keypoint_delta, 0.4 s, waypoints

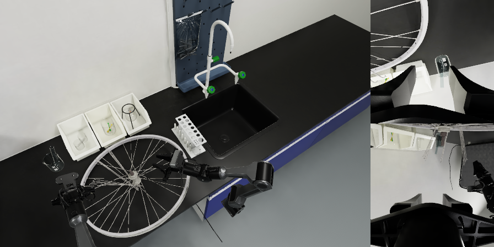R -128 976 548, -96 0 29, -29 0 -96, 41. L -488 1022 409, -41 78 47, -87 -19 -45, 47. Camera 1235, 0 79 62, 100 0 0

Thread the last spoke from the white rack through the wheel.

R500500500501501504499500496 L499501499499502499507502503
